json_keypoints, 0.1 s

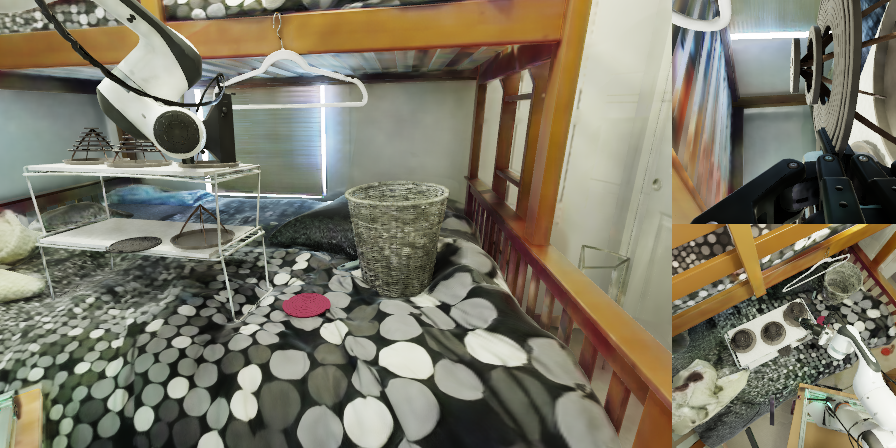R 451 -485 533, 95 -30 -7, -5 7 -100, 5. Camera -498 -238 587, 77 -56 -31, -60 -80 -2
{"arm": {"points": [337.2, -448.5, 541.8, 451.9, -485.7, 545.4, 450.6, -483.8, 520.7]}}

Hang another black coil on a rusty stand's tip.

{"arm": {"points": [335.0, -445.5, 542.3, 449.8, -481.8, 544.8, 448.9, -480.4, 524.5]}}
